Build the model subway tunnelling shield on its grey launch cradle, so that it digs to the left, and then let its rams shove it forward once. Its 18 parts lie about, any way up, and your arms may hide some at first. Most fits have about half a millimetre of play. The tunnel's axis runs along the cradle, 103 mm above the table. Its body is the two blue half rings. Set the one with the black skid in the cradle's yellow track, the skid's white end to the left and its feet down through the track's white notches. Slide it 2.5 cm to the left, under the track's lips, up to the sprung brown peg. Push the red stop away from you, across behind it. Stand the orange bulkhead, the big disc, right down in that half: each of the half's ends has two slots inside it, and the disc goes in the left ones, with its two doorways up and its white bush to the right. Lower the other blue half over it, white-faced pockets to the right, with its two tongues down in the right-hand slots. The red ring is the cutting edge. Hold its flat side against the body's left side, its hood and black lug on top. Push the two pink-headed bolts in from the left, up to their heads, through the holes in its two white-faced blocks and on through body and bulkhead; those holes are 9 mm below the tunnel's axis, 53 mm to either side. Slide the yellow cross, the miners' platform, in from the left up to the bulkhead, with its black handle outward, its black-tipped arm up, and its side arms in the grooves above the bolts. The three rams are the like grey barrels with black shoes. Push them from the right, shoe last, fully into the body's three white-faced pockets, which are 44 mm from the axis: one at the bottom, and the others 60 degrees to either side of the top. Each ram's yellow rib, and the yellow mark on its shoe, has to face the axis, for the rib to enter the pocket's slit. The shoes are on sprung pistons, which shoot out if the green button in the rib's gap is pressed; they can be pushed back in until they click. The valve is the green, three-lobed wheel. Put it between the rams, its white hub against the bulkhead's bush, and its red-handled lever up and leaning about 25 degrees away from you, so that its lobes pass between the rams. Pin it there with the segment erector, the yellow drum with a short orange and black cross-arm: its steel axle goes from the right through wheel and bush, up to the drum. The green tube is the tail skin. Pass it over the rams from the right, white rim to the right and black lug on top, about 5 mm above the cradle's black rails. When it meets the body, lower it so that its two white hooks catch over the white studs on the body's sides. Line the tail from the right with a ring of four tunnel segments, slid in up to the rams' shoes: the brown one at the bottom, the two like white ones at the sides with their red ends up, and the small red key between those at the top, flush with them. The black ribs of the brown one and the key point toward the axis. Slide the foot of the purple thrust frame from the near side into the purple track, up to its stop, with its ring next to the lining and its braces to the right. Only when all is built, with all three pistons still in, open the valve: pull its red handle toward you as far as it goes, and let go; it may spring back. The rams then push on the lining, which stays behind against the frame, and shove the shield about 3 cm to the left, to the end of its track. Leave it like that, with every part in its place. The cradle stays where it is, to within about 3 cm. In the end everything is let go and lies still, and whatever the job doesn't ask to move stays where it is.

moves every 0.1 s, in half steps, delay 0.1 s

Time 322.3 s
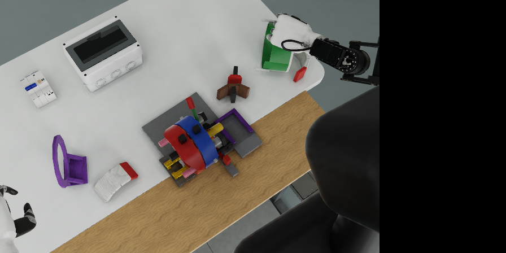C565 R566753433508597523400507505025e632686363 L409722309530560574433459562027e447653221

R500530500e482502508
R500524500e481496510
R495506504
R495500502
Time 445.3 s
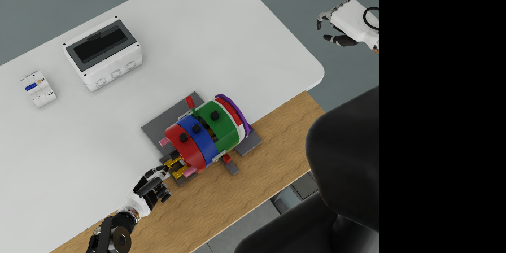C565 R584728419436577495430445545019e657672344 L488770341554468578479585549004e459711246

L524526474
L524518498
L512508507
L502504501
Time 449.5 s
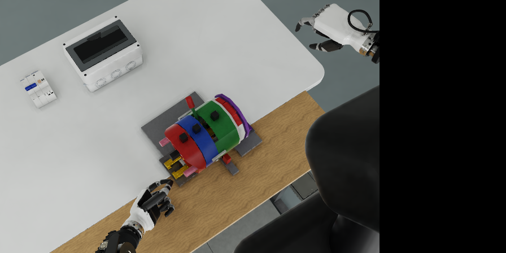C565 R570730414435574482426444536049e654680347 L487772333557472577474583550003e458708239

R376502463487470515500 L400438467506508558500
R370502462487470515500 L400434469508506564500
R365500459489470515500 L397434467509502565500
R366498457490472513500 L397436463510502563500
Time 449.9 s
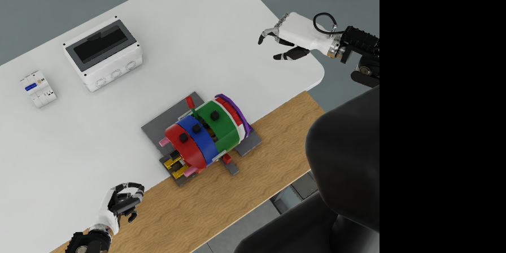C565 R547731407435565462424440526049e644693353 L467761327568494573446564555003e450694230

R368498453489472512500 L394440459510500563500
R370498450490472513500 L395442457509498565500
R372500451490474510500 L398438457508498564500
R376502451489474508500 L400436458509500562500
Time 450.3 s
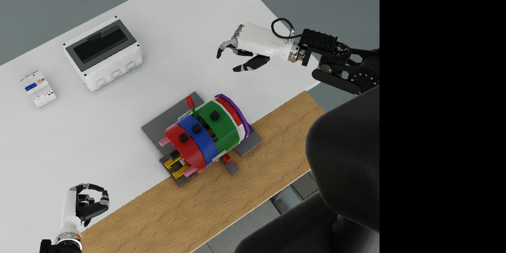C565 R521733398439557445425436516049e626702359 L446748320565519573425529559003e447679222

R388500455490476506500 L403436460506500563500
R399500459490478506500 L410440461503500564500
R417508465491482504500 L417444467502502558500
R429516467492486502500 L424452471500500553500
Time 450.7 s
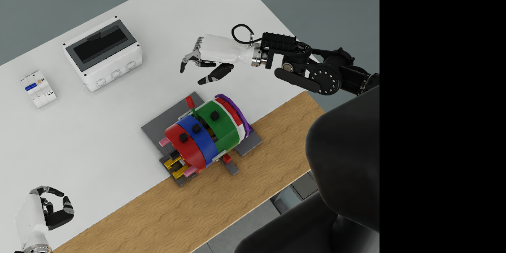C565 R501734390447550432426434509049e607706361 L426735314552542574421491561003e448667217

R454528476496492500500 L434460474499500547500
R472536484498496499500 L442464477499500543500
R487524495 L451470482498500536500
R495506497 L459474484499498531500
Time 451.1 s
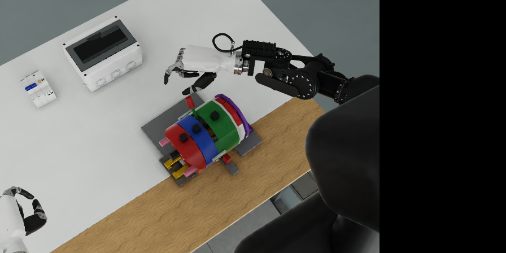C565 R492740386450548427425434508049e597707360 L413725310536557574429465561003e449661215

R498496499 L475484491499498518500
L490494494
L497500496
L497500498
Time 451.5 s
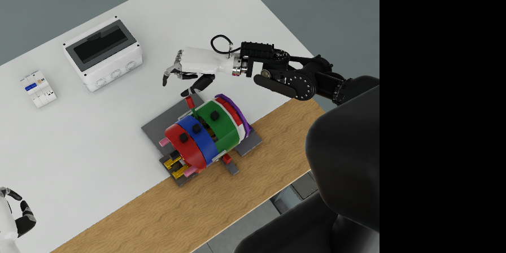C565 R492740386451548427425434507050e596708359 L409722309530560574433458561003e449659215

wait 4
R499512502
R499522502
R499530497
R497532496
R502522492
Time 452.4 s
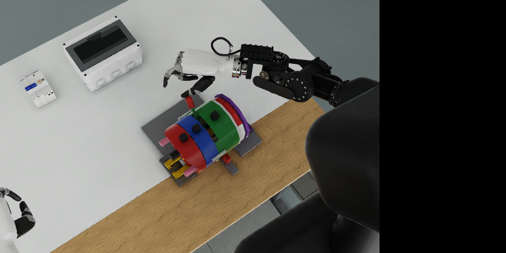C565 R492744387450548428425434507050e594708358 L409722308530561574433458561003e449659215

R504510489
R510496487
R511488488
R516480479
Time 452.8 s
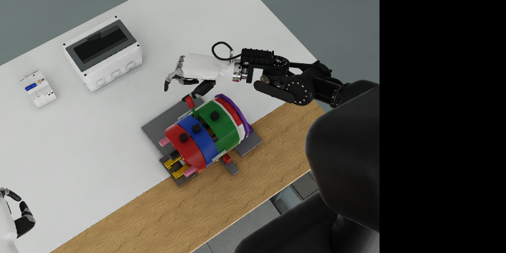C565 R493745385451548428425434507050e596709358 L409722308530561574433458561003e449659215

R522476473
R528476466
R531476460
R533480457
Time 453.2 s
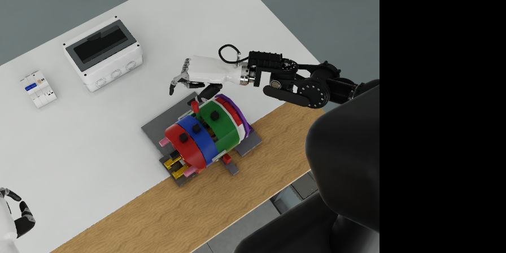C565 R497740379451548428425434507050e605710359 L409722308530561574433458561003e449659215

R534484455
R535492453
R535498453
R532506451
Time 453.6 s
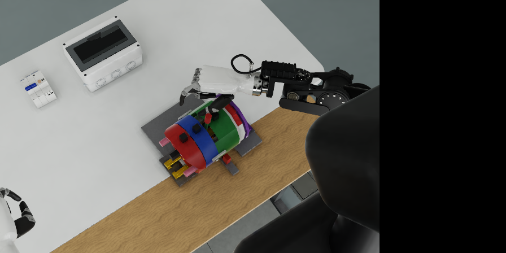C565 R503737369451548428425434507050e616710357 L409722308530561574433458561003e449659215

R527510448
R521518445
R519522446
R516522456
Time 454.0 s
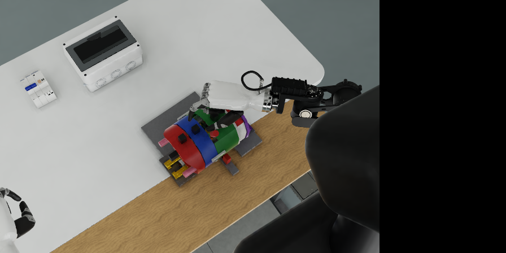C565 R508738360450548428426434507050e622711355 L409722308530561574433458561003e449659215

R512520463
R506512481
R503506490
hold
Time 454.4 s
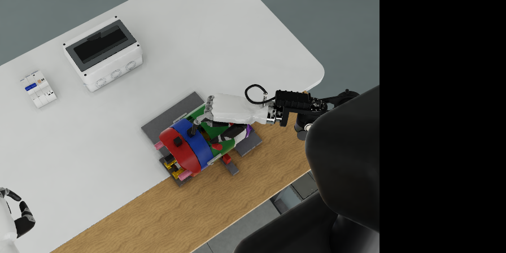C565 R510741354451548428425434507050e624713353 L409722308530561574433458561003e449659215

hold
hold
hold
hold
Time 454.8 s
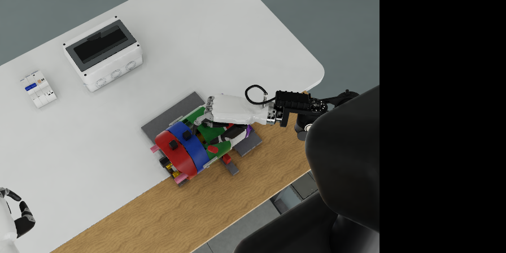C565 R510741354451548427425434507050e624713352 L409722308530561574433458561003e449659215

hold
hold
hold
hold
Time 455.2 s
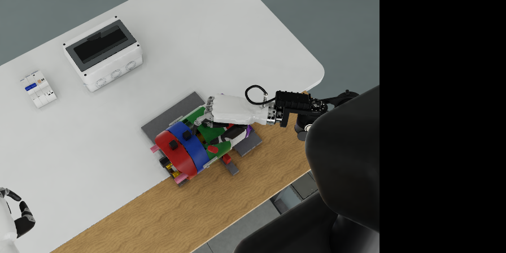C565 R510741354451548427425434507050e624713352 L409722308530561574433458561003e449659215

hold
hold
hold
hold
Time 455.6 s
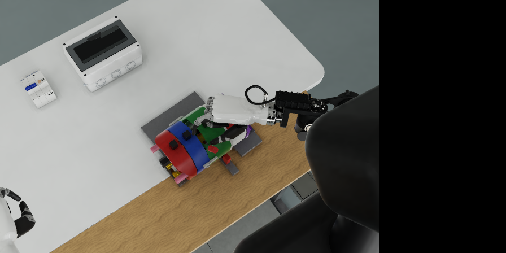C565 R510741354451548427425434507050e624713352 L409722308530561574433458561003e449659215

hold
hold
hold
hold
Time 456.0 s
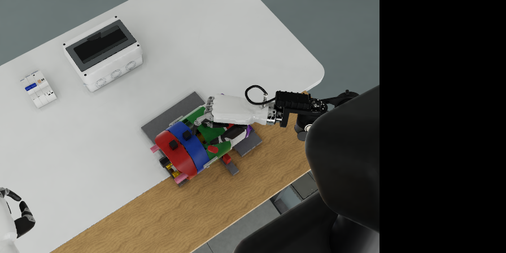C565 R510741354451548427425434507050e625713353 L409722308530561574433458561003e449659215

hold
R499482502
R498466503
R503442506
R510428506
R539438533507510499500
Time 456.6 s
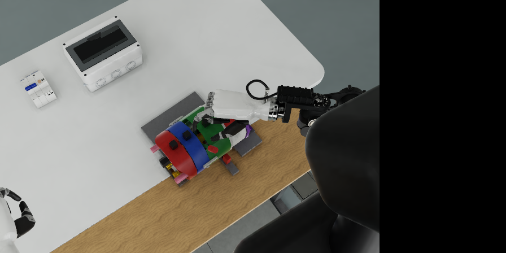C565 R510734354451547427425434508050e627710354 L409722308530561574433458561003e449659215

R565458559513518498500
R586486580513524493500
R593500587514526492500
R596508591513528489500
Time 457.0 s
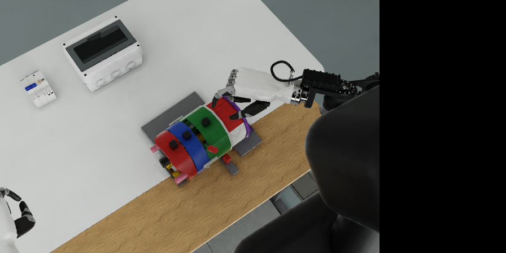C565 R523726365443553438425435512050e638701354 L409722308530561574433458561003e449659215

R596510591510528490500
R596508591510528490500
R596508591510528490500
R596506591511526488500
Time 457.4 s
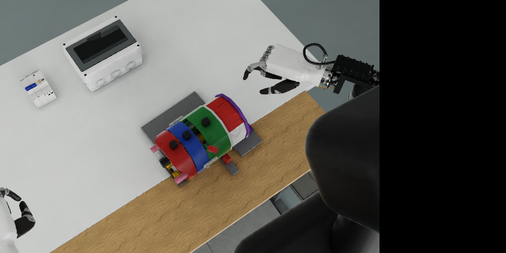C565 R541727383436561454425438522050e649690349 L409722308530561574433458561003e449659215

R598506587512526486500
R599504585512526486500
R598506583512528486500
R590504576511526488500
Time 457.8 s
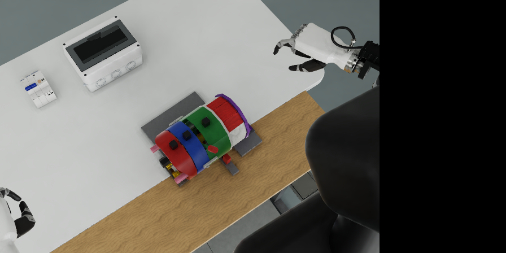C565 R560728400434570472425442531050e655680346 L409722308530561574433458561003e449659215

R584504570510524490500
R575502563509522491500
R567502556507522492500
R556500547506518494500
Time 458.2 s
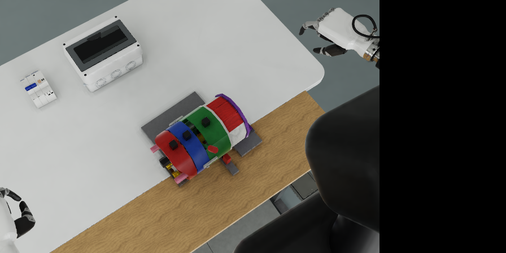C565 R576729413435575488427444540050e656674345 L409722308530561574433458561003e449659215

R550498542505516496500
R528498523503510499500
R509498508
hold
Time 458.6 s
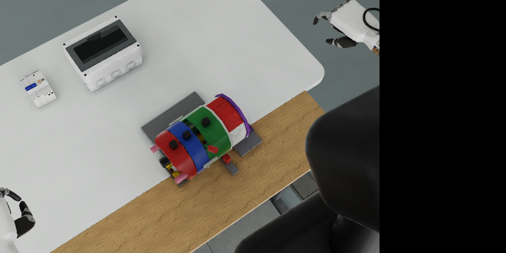C565 R584729419436577495430445545050e657673344 L409722308530561574433458561003e449659215

hold
hold
hold
hold
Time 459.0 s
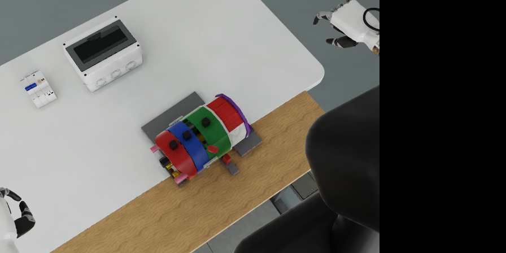C565 R584729419436577495430445545050e657673344 L409722308530561574433458561003e449659215

hold
hold
hold
hold
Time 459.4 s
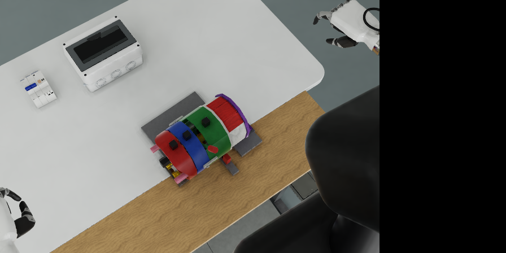C565 R584729419436577495430444545050e657673344 L409722308530561574433458561003e449659215

hold
hold
hold
hold
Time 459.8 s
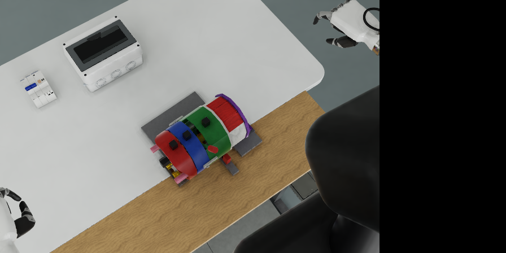C565 R584728419436577495430444545050e657673344 L409722308530561574433458561003e449659215

done
